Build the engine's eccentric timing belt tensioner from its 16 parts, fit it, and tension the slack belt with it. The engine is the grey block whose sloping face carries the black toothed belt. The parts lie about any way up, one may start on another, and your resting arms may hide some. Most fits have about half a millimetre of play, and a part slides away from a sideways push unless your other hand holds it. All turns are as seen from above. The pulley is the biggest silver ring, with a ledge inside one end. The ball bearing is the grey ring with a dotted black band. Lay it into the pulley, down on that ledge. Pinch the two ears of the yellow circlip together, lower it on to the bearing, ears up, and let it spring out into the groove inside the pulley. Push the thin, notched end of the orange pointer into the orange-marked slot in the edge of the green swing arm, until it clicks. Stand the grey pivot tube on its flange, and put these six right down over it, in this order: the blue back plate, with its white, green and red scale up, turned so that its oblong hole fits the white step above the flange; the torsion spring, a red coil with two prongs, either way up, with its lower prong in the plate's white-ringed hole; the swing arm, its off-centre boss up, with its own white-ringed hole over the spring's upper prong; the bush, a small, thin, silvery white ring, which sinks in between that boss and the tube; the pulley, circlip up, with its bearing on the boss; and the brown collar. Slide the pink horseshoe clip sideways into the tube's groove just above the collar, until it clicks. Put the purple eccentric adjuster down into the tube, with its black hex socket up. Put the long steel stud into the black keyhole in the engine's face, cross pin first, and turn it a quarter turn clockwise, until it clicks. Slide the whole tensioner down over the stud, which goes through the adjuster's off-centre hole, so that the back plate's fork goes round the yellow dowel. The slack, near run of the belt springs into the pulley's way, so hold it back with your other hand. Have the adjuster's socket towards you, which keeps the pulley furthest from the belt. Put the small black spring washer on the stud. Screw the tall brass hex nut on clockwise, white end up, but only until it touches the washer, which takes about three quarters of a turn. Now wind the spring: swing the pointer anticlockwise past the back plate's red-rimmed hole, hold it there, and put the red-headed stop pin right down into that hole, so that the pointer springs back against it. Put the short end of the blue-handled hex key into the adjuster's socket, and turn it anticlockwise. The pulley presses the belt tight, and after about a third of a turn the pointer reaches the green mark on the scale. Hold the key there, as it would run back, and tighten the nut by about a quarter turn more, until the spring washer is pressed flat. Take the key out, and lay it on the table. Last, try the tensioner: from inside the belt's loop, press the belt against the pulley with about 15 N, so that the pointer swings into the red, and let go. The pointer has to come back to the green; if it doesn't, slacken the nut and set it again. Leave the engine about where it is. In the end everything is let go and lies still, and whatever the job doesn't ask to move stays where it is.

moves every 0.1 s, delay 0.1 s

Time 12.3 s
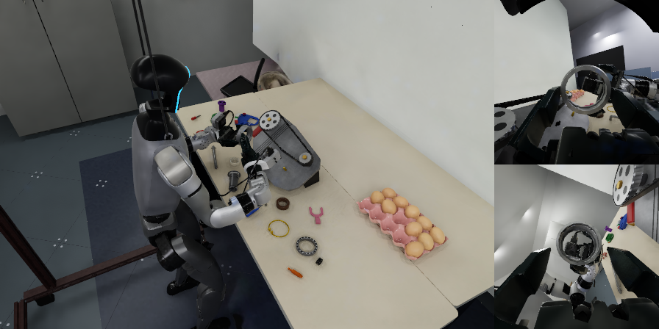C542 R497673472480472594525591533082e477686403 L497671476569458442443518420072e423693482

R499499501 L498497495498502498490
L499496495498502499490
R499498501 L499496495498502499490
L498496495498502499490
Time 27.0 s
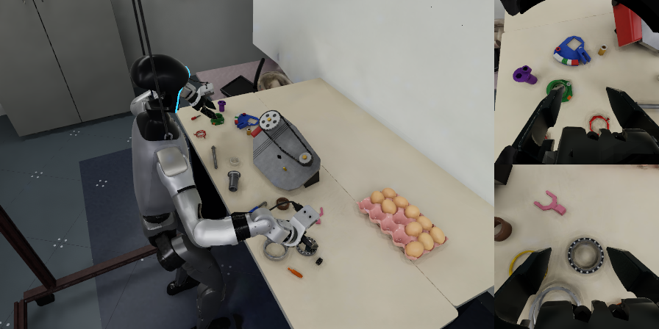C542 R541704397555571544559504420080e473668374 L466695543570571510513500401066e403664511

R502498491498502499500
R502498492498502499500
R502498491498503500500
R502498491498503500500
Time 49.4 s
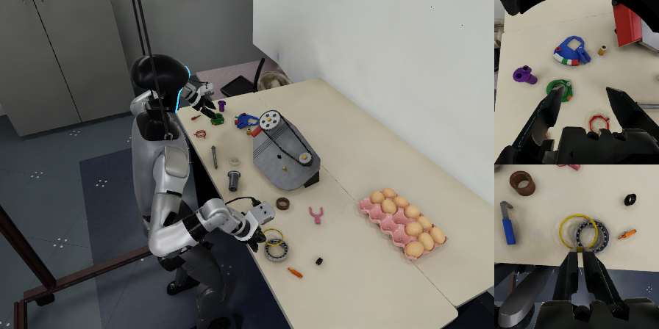C542 R507699389554579528546500411007e447667366 L466695543570571510513500401066e403664511

R494501484503506499493
R502506491501504499493
R506505498
R502504499
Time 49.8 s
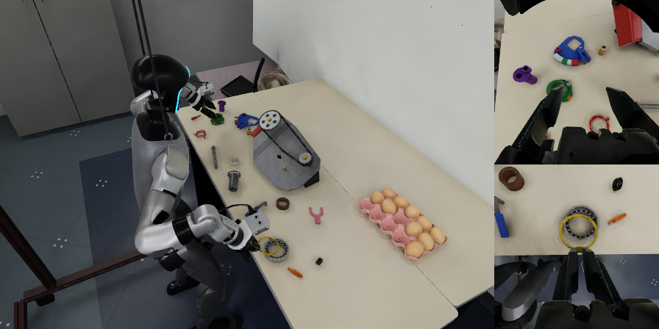C542 R506700385556578527542502409007e442665365 L466695543570571510513500401066e403664511

hold
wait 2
R502499500
hold
hold
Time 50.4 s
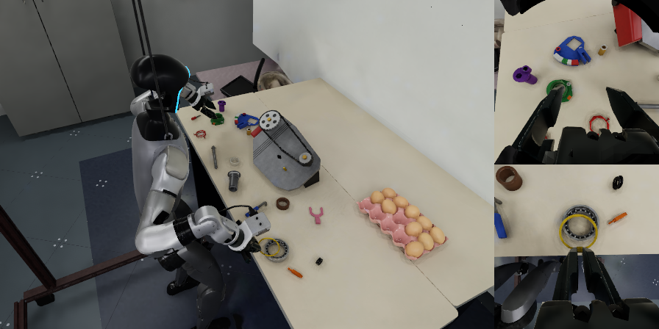C542 R506701385556578527541502409007e442665365 L466695543570571510513500401066e403664511

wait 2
R506501501
R512502503
R513503503
R511505502
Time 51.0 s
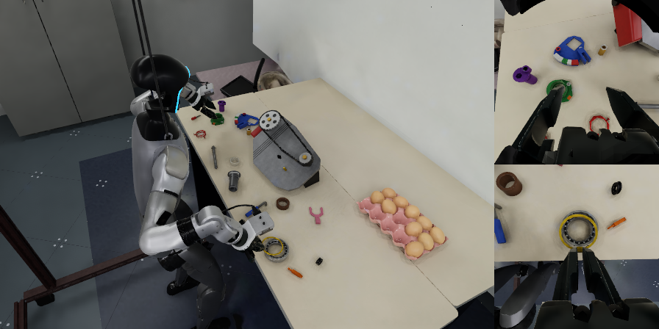C542 R510700386557577528541502409007e445666365 L466695543570571510513500401066e403664511

R506505501
R503505500
R500505499
R501504499
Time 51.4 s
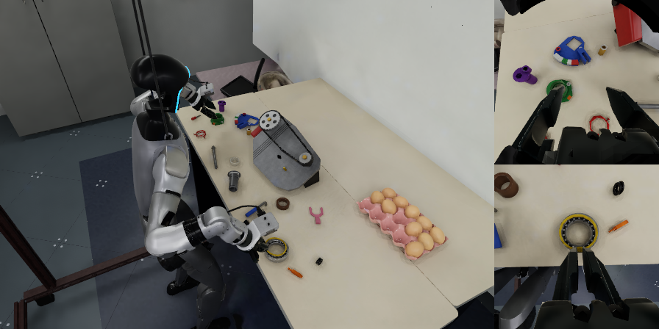C542 R511702386556578528541503409007e448666366 L466695543570571510513500401066e403664511

R501502500
hold
hold
hold
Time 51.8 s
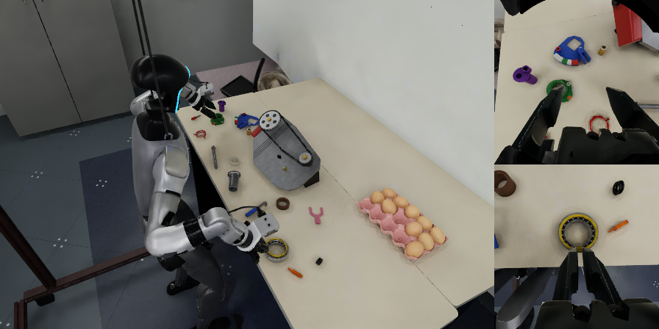C542 R512703386556578527541502409007e448666366 L466695543570571510513500401066e403664511

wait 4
R500501500499500501493
R500502500
R501503501
R502503501
R502502501
R502501500500500499493
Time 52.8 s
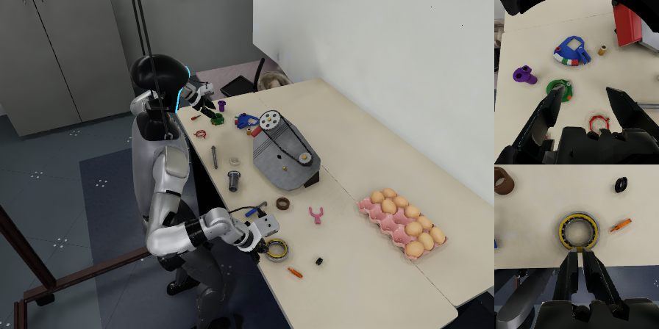C542 R512704386555579527541503409007e448667366 L466695543570571510513500401066e403664511

R502501500501500497493
R501502500502500495493
R500503500502500495493
R500502501502499494493
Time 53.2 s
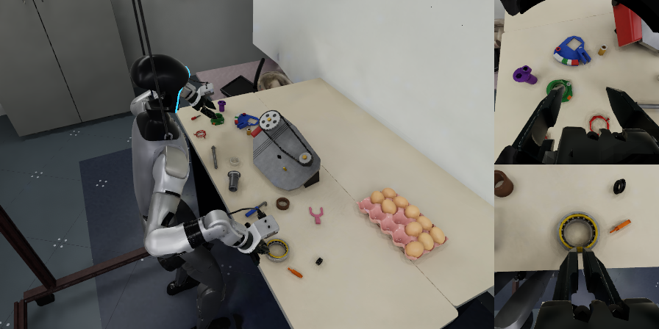C542 R512705386558576528540503408007e446668366 L466695543570571510513500401066e403664511

R500502501502499495493
R500502501501499496493
R500503501
R500503500
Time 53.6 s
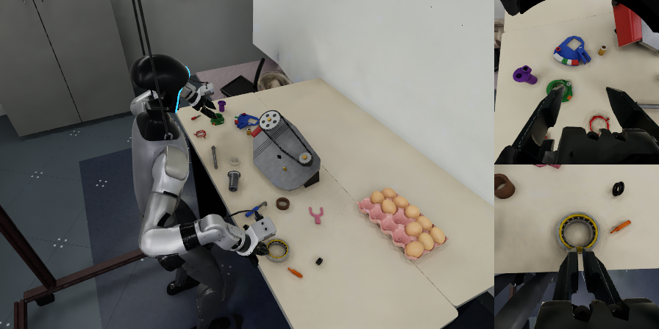C542 R512706386562572529540502409007e443669367 L466695543570571510513500401066e403664511

R499502500
R499502500
hold
hold
